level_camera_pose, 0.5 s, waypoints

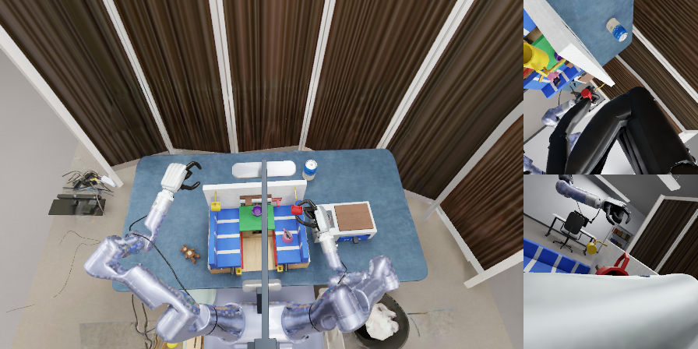R 148 1134 498, -97 -11 23, 26 -52 82, 37, tips -19 91 126, -33 121 145, -31 77 88, -46 80 76, -61 81 63. L -241 1012 589, 87 45 22, 11 -61 78, 48, tips 21 89 121, 42 130 141, 32 81 73, 48 82 65, 64 82 55. Camera 1389, 0 86 51, 100 0 0
R537783374403489523526448582037t500500500i500500500m500500500r500500500l500500500 L440753397587545522511439578048t500500500i500500500m500500500r500500500l500500500

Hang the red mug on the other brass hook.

R539786376404485525529451582000 L440753397587545523511439579055
